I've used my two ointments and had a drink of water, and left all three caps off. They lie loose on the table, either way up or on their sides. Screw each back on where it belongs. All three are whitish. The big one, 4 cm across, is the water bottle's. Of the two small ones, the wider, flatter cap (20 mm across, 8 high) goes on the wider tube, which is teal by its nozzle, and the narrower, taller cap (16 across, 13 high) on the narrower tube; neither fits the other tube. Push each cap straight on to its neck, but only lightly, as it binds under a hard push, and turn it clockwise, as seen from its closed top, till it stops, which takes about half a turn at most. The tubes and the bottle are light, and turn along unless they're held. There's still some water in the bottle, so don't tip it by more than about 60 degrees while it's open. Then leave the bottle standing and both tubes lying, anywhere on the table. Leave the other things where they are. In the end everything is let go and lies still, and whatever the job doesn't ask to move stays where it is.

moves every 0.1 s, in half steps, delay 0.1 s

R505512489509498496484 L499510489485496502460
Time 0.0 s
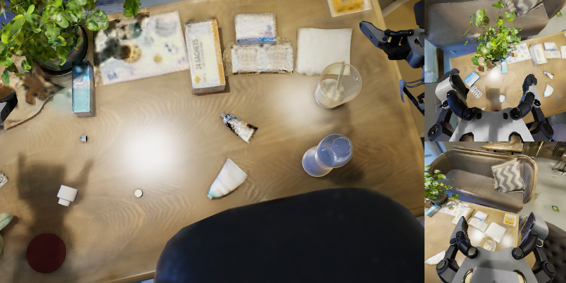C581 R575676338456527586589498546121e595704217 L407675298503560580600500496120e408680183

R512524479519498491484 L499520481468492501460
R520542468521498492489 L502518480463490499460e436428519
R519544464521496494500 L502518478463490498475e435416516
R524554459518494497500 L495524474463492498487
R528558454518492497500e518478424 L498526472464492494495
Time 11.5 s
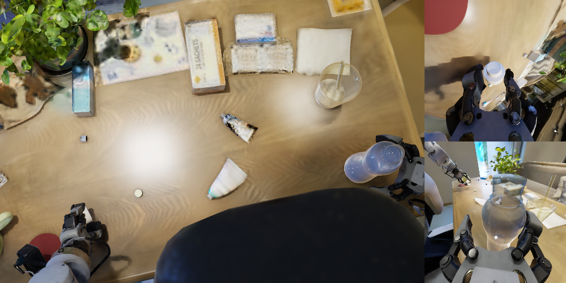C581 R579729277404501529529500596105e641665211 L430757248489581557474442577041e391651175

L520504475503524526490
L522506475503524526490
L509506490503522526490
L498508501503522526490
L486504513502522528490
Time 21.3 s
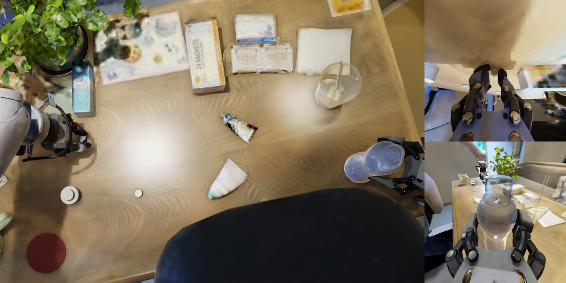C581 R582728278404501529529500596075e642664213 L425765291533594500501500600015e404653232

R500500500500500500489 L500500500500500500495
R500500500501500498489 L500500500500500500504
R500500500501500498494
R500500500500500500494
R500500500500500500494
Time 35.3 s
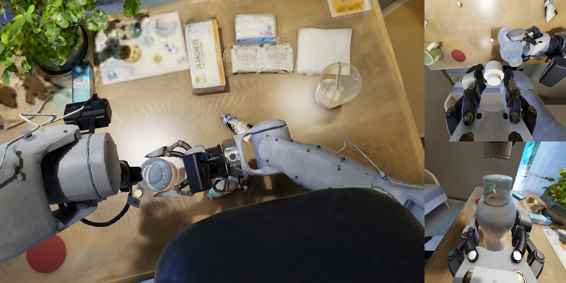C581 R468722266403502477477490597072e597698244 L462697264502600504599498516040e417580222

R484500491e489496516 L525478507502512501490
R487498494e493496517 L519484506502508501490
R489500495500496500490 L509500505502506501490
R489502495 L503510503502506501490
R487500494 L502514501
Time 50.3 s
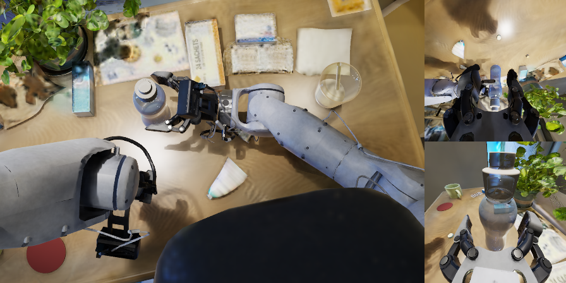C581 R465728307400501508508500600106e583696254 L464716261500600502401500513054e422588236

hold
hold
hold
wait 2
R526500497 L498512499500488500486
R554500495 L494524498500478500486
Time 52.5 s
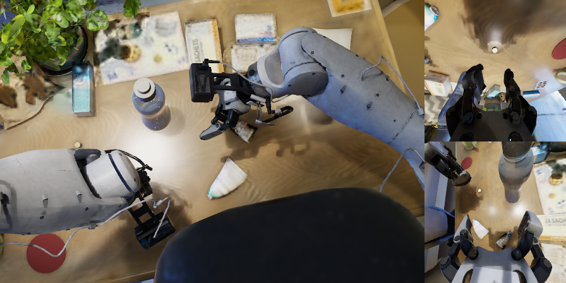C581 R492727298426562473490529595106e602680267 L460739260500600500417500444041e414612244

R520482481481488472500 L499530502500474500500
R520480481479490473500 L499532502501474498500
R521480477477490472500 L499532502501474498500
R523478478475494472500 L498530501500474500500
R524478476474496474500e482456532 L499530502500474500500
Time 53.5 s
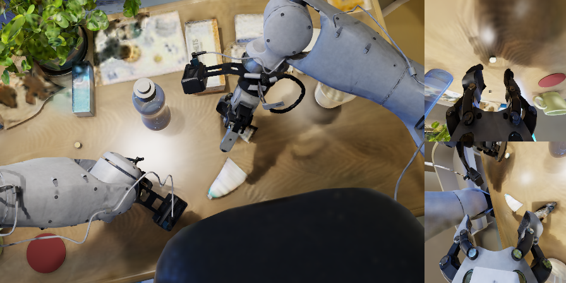C581 R506717284460566436509572569106e596664279 L459754260500600499447499415041e413626245

R536478469476522481500e546464499
R534480470482526482500 L501498502
R532482470484528483500 L501498502
R527492464486530483500
R524504461490532485500e560478472
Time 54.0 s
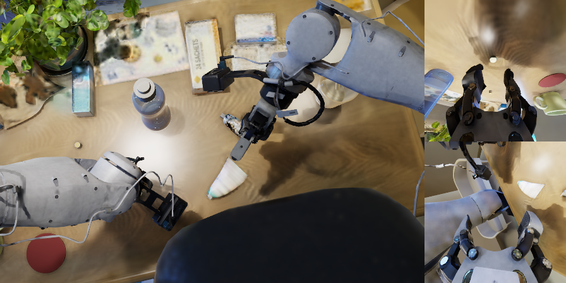C581 R514712277455561435536579549106e608659277 L459754260500600499447499415041e413626246

R515520463492532485500e551482475
R507528471494532484500
R496532478494532484500
R494534479494532484500
R490534483499532483500
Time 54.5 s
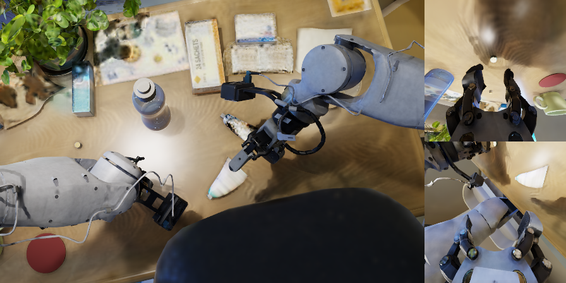C581 R516718271445565447560574529106e619657271 L459753260500600499447499415041e413626246

R490534485499532483500
R487530486501532484500
R489530486501532482500
R487528486503530482500
R487528488503530482500
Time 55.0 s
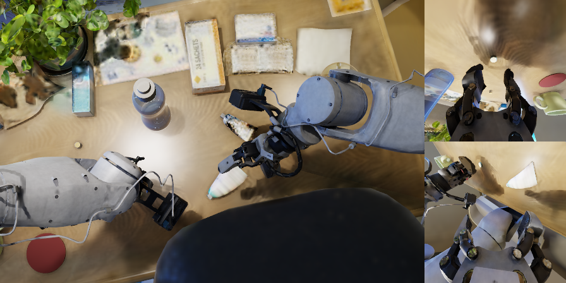C581 R513727270444575466578562508106e622660267 L459753260500600499447499415041e413626246

R487526486503530482500
R486526483504530480500
R484524483504528480500
R482524482506528481500
R482524484506528481500
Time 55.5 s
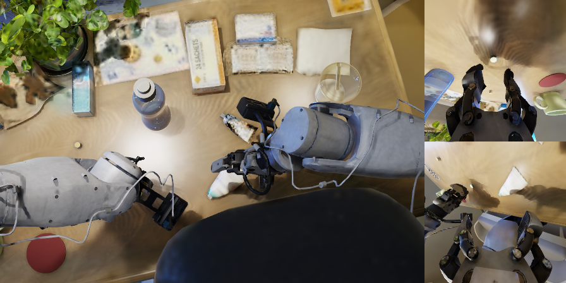C581 R512734269452587486588546486106e619667265 L459753260500600499447499415041e413626246

R489528486507528477500
R490526491509526478500
R487526486507526477500e441522522
R487526486505526476500e433514530
R490526493507526475500
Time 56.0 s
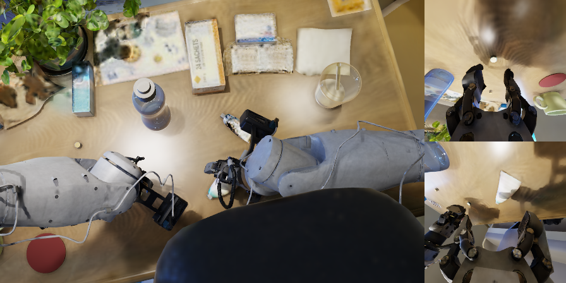C581 R510741268470595503588529463106e607671271 L459753260500600499447499415041e413626246

R491528495509526476500
R492528491507526475500e419500528
R494530492507526475500e416492530
R497528503510524474500
R499526502507522475500
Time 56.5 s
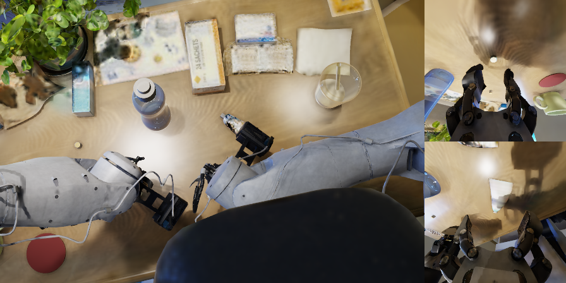C581 R509748267495599515581513443106e588673277 L459753260500600499447499415041e413626246

R498522499506520481500e430480517
R498518499504516485500e435464523
R500508508507506490500
R500506506505506491500
R504510501503510490500e462478510
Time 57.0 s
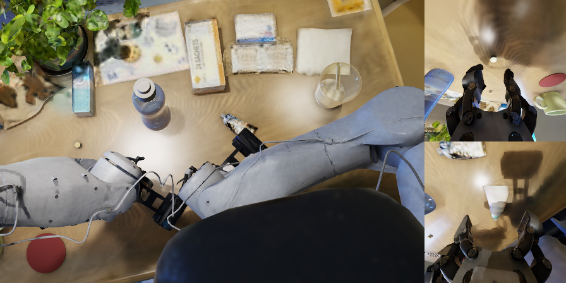C581 R510753267512598519573504432106e574669280 L459753260500600499447499415041e413626246

R503512505505510489500e455472510
R502510509506510487500
R501508504503510488500
R499504502502504494500e476484503
Re488486505
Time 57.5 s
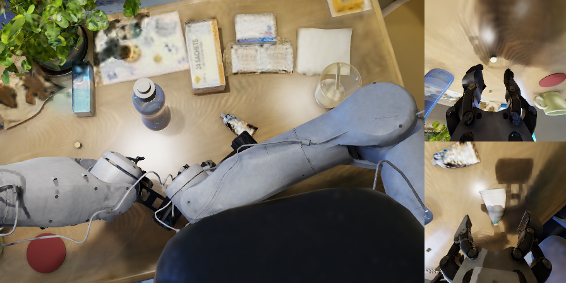C581 R511755268522596519567500426106e566666281 L459753260500600499447499415041e413626246

hold
hold
hold
R503518503500500500474 L502518501
R506532508500500500474 L503534503
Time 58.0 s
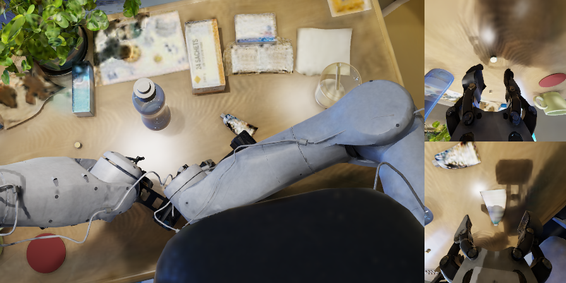C581 R511755268522595520567500426102e564664282 L459754260500600499447499415041e413627246

R510534509500500500483e488486505 L502536499
R508528507e481476507 L502530499
R507518512 L503524497
R504512507 L501518496
R503512505e480478505 L501514498
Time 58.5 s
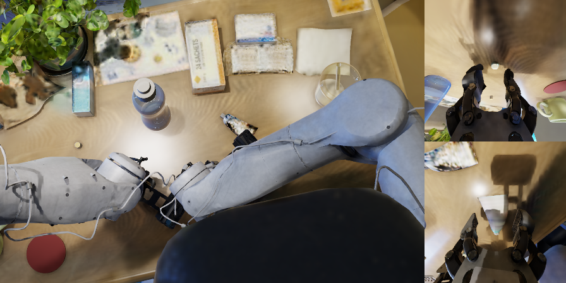C581 R512762270522595520567500426081e562662282 L460761261500600499447500415041e415632247

R502512501e476472505 L501514498
R504508509 L501514498
R504510507 L499516498
R503512505 L499516498
R502510501e481482501 L499512496
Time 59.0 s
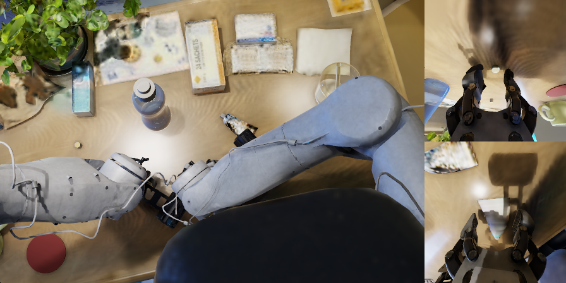C581 R513765271522595520567500426081e559659283 L460764261500600499447500415041e416634248

R502506499e481480501 L499506496
R500498506
hold
hold
hold
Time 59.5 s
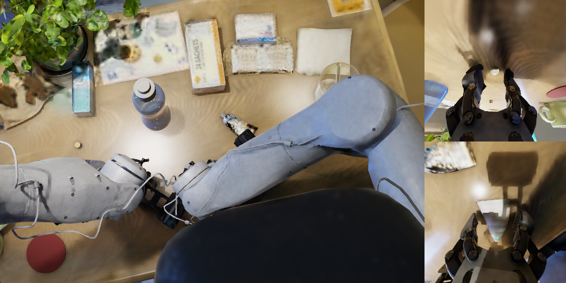C581 R513766271522595520567500426081e557657283 L460765260500600499447499415041e417635248

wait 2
R500500500500500500494 L500500500500498500494
R500500500500500500494 L500500500500498500494
R500500500500500500489 L500500500500500500489
R500500500500500500489 L499500502500500500489
R500500500500500500489 L499500502500500500489
R500500500500500500489 L500500500500500500489
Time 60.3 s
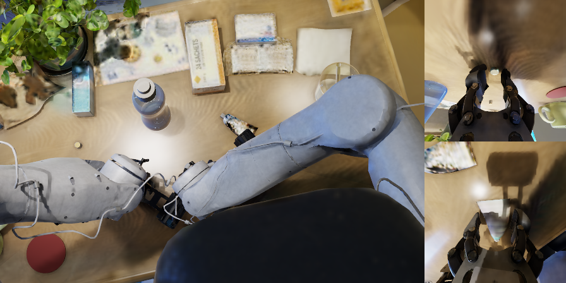C581 R513766271522595520567500426066e557657283 L460765260500600499447499415027e417635248

R500502500500500500489 L502500499500500500489
R500502500500500500489 L502500499500500500489
R500502500500500500489 L502498501500500500491
R502500499500500500489 L502498501500500500494
R502500499500500500494 L500500500500500500494
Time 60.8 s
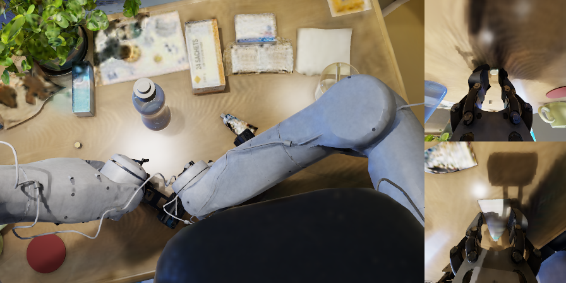C581 R513765271522595520567500426057e557657283 L460765260500600499447499415017e417635248

R502500501500500500494 L499500502500500500504
R502500501500500500494
R502500499500500500504
hold
hold
hold
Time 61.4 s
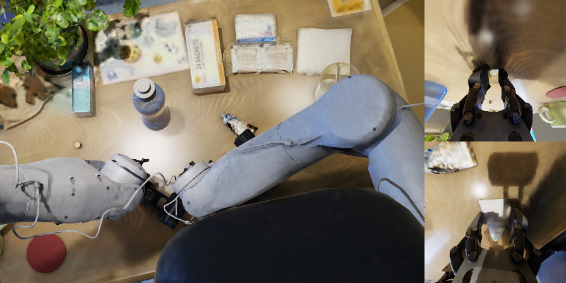C581 R513765271522595520567500426057e558657283 L460765260500600499447499415017e416634248

R500484500501502504490 L502476501502496499490
R500466500501506511490 L502450501503490497490
R496462505500510521490 L517438507505480491490
R496466507500514529490 L530436513506472487490
R500478506500510521490e542474514 L526454510505480491490
R504478507500510521490e545478511 L533460514503482490490
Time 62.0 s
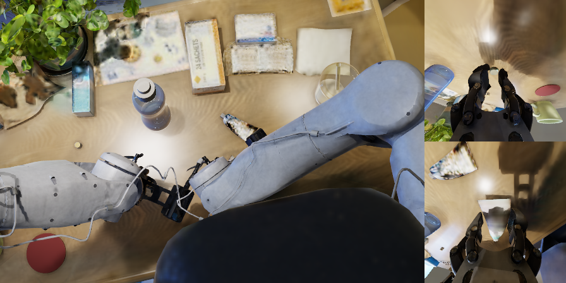C581 R513759271509598519560510421056e567653286 L464753262506600502461505408017e411628244

R505476510498512527490 L547456516504474487490e482500484
R510482509498510520490 L539464518505480489490e484504485
R509482511498512520490 L542470512501480488490
R507480512497514526490 L550466515501474488490
R511484514498512520490 L542470514503480490490
